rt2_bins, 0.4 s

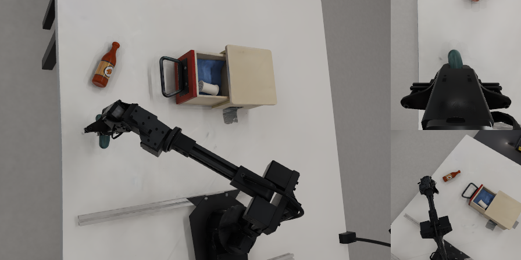R 241 296 61, 1 1 -100, 15 -99 -1, 19. Camera 148 501 766, 11 -51 -85, -6 -86 51

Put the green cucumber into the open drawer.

0 132 120 131 128 128 136 221
